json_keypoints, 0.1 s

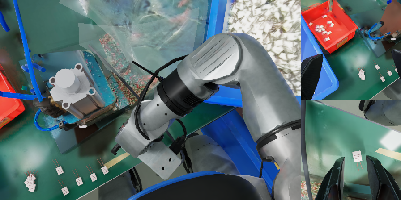R 161 22 17, 5 3 -100, -48 88 0, 25. L 161 285 205, 75 -30 -59, -34 -94 4, 82. Camera 103 12 747, 17 -6 -98, -34 -94 0
{"right": {"points": [155.0, 18.3, 136.8, 171.5, 2.3, 16.9, 150.0, 41.6, 17.1]}, "left": {"points": [70.5, 320.8, 275.1, 143.1, 237.0, 206.4, 178.3, 332.9, 202.7]}}

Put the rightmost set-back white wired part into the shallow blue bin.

{"right": {"points": [154.3, 18.4, 131.8, 170.9, 2.5, 11.9, 149.0, 41.9, 12.1]}, "left": {"points": [70.5, 320.8, 275.2, 143.1, 237.1, 206.4, 178.3, 333.0, 202.8]}}
